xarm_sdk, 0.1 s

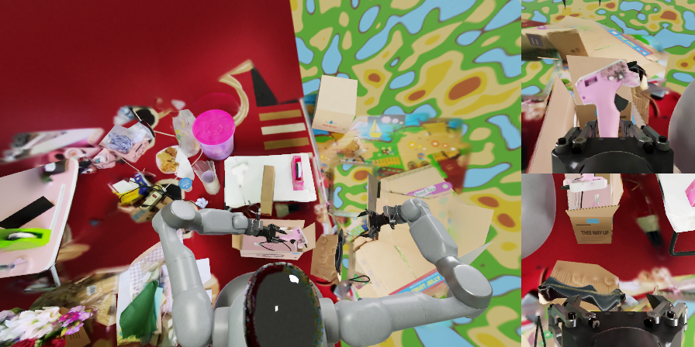R 384 -450 310, 4 47 -88, 99 -10 -1, 95. L 358 -99 240, -9 -79 -60, -99 11 0, 33. Camera 43 35 1579, 46 -1 -89, -3 -100 0
right.set_servo_cartesian([384.2, -450.4, 310.0, -179.7, -28.2, 84.0])
right.set_gripper_position(838)
left.set_servo_cartesian([358.2, -99.3, 240.0, 179.8, -52.8, -96.4])
left.set_gripper_position(292)

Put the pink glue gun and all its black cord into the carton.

right.set_servo_cartesian([384.2, -450.5, 310.0, -179.8, -28.2, 84.0])
right.set_gripper_position(850)
left.set_servo_cartesian([361.8, -68.9, 191.4, 179.9, -47.6, -96.5])
left.set_gripper_position(0)
